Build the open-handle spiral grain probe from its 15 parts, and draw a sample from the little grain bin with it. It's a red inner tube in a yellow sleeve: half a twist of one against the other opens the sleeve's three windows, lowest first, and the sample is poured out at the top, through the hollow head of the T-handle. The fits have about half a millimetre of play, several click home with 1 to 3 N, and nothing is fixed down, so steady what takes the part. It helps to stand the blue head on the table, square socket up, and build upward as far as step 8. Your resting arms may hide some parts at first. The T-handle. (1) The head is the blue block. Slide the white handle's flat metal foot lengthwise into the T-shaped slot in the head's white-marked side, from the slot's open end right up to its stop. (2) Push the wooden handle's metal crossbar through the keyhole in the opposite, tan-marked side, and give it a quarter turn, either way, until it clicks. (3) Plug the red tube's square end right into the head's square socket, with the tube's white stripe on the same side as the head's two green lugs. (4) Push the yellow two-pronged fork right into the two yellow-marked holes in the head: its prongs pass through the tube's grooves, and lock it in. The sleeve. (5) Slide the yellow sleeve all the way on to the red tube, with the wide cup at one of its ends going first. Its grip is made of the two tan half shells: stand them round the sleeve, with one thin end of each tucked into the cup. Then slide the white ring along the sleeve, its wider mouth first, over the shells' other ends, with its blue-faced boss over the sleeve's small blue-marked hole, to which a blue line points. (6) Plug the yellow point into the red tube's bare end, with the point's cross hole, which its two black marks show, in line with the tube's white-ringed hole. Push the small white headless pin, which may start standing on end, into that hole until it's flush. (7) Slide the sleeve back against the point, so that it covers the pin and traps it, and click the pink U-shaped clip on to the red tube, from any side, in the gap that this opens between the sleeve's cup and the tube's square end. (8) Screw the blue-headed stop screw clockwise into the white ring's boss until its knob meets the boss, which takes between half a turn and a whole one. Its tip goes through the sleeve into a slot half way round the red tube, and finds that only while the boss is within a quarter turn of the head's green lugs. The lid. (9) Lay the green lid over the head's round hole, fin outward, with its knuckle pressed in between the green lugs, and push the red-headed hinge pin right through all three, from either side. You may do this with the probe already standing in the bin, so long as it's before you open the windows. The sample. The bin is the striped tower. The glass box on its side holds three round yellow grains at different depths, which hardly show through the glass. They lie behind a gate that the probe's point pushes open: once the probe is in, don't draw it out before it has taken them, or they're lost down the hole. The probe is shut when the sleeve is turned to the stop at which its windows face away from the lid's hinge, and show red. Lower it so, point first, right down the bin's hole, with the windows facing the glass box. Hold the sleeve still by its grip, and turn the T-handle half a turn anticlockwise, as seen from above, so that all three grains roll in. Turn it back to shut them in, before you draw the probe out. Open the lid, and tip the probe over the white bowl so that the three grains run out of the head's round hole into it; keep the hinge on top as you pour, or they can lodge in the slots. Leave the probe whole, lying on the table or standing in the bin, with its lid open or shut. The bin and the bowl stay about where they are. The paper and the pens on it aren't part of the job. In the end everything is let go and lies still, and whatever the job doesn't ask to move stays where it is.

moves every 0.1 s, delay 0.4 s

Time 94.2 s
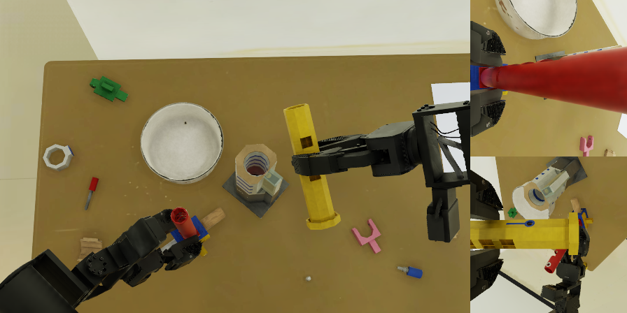C576 R531713302422562508443435449035e631668240 L488776285558570542558501419028e401704197

R479487488508495506490
R479488489509495507490
R473485489514494509490
R479489488508495506490
R480491488508496506490e496515495
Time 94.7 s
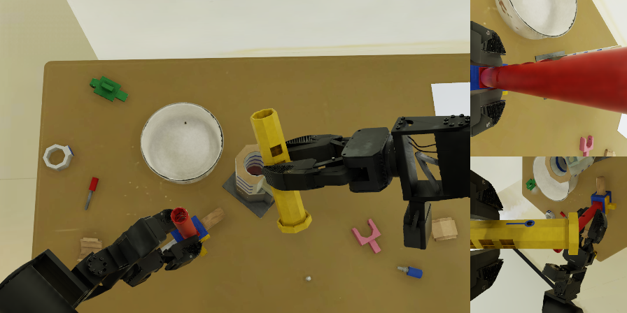C576 R519706297414551510457440432035e631670238 L488776285558570542558501419028e401704197

R474489489513495509490
R469487483515494511490
R471489484515495511490
R472492483515495511490
R473494484515495510490
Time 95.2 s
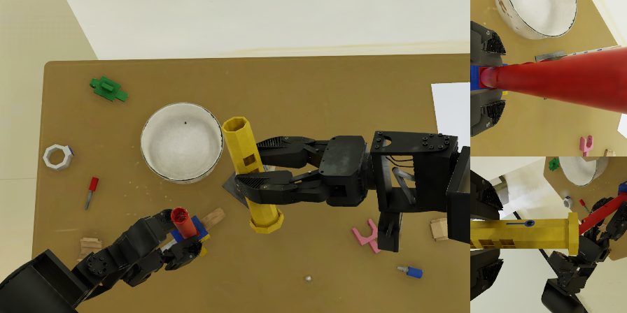C576 R508701294409539512469452418035e630675235 L488776285558570542558501419028e401704197

R474496484514496510490
R475497486515497510490
R478501486514498510490
R483504489511499509490
R489505492507499506490
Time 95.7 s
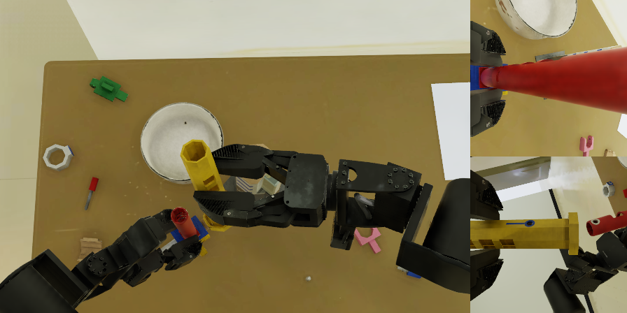C576 R494697289403519513482476405035e625687231 L488776285558570542558501419028e401704197

R493506496505499504490
R495507498504500503490
R496508497502500502490
R497506497502500502490
R498503498
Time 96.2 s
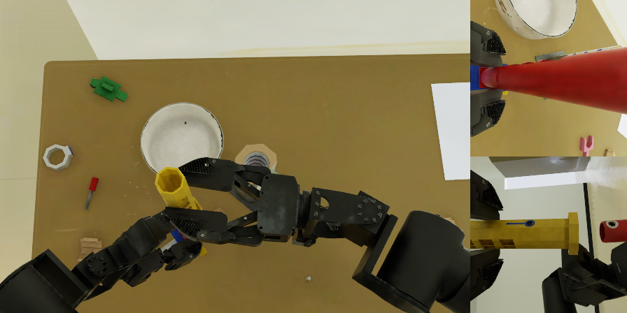C576 R485698285401503513487496401035e618698225 L488776285558570542558501419028e401704197

R499504499
R499505499
R499506499
R500503499
hold
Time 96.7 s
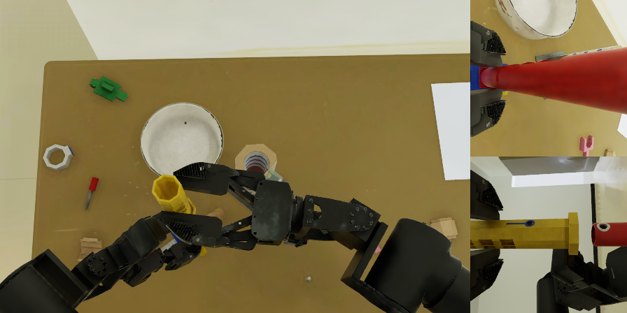C576 R483701284401500513487500401035e616701223 L488776285558570542558501419028e401704197

hold
hold
hold
R500501499
R500504499
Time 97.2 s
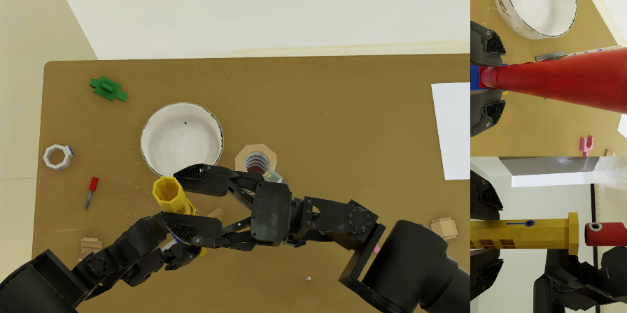C576 R483703284401500513487500401035e615701223 L488776285558570542558501419028e401704197

R500506499500499500490
R499506499
R499503500
R500501500
hold
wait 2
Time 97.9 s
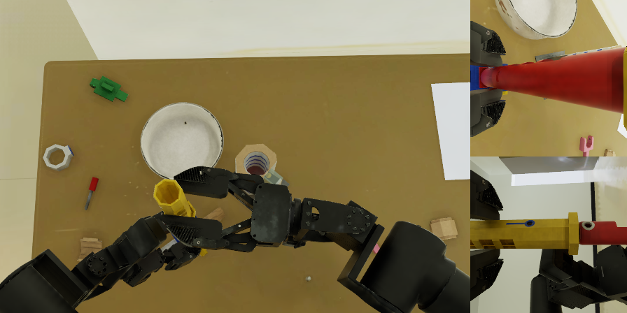C576 R483705284401500512488500401035e615702222 L488776285558570542558501419028e401704197

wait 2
R499501500
R499503500
R499504500
R500505500
R500506500
R500505500
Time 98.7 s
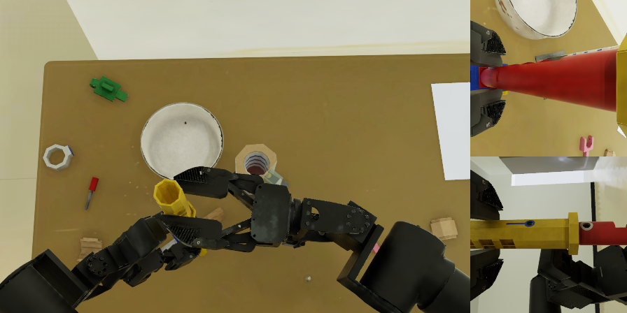C576 R483706284401500512488500401035e614702222 L488776285558570542558501419028e401704197

R500505500
R500506500
R500506500
R500503500
hold
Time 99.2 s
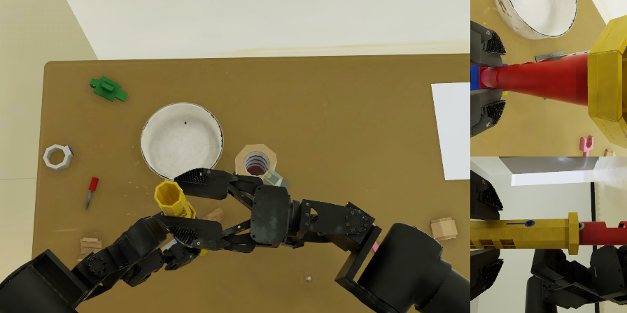C576 R483708284401500512488500401035e614703222 L488776285558570542558501419028e401704197

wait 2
L500500500500500500514
L500500500500500500513
L500500500500500500511
L500501500499500500505
hold
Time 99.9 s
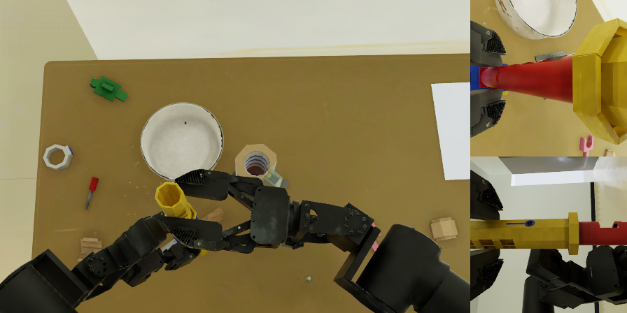C576 R483709284401500512488500401035e613703221 L488776285558570542558501419028e401704197

hold
hold
hold
hold
hold
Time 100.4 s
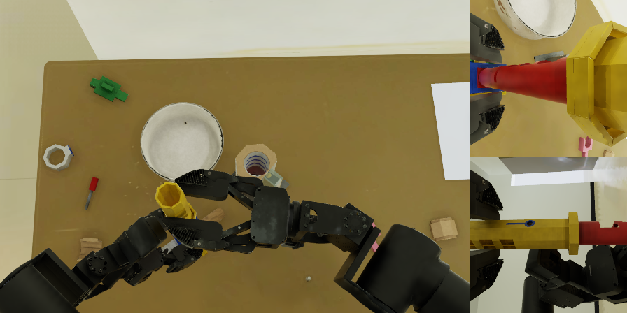C576 R483709284401500512488500401035e613703221 L488776286558570542558500419039e401703197

R500512500 L493492494
R500524500 L487484489
R500531501 L483481488
R500530501 L483481487
R500530501 L484482488
R501531501 L485483489
R501530501 L489487491
R501530501 L492491494
R500530501 L497495496
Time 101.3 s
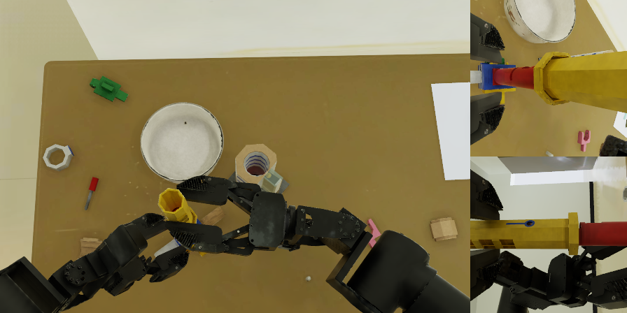C576 R483721284401500512488501401035e609707220 L482768281558570541558500419039e394696193

R500530501 L499498499
R501529501
R501529501
R501518502
R501515502
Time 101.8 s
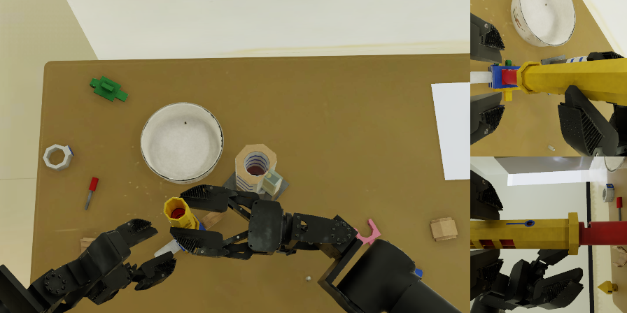C576 R483736284401500512488500401035e603711218 L477763278558570541558500419039e390689191

R500515502
R500517501
R501511501
R501509501
R500508501
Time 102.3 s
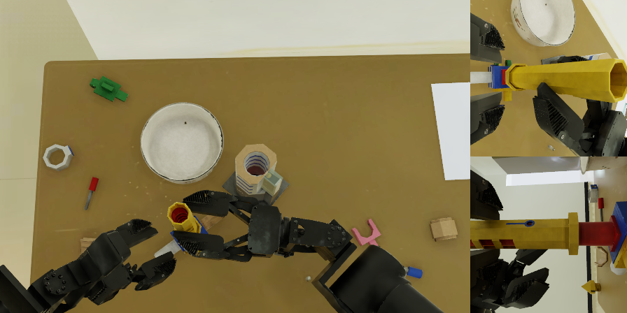C576 R483747284401500512488500401035e598714219 L477763278558570541558500419039e390689191

R500508501
R500507501
R500504501
R501504501
R501504501
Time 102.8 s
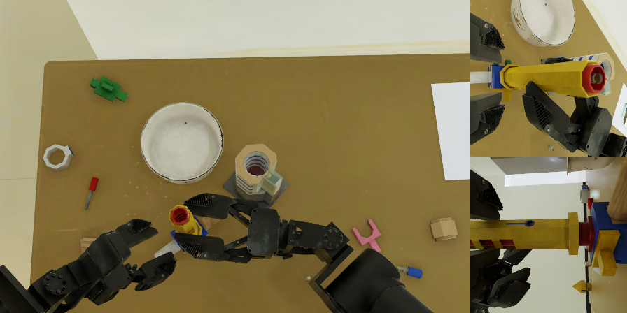C576 R483753284401500512488500401035e594716219 L477763278558570541558500419039e390689191

R500504501
R500503501
hold
hold
hold
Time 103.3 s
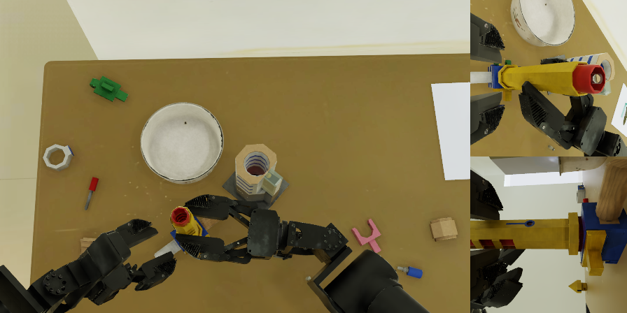C576 R483755284401500512488500401035e592716220 L477763278558570541558500419039e390689191

hold
R500500500
hold
R500500500500500500514
R500500499500500500513
R500500499500500500511
R500499500500500500505
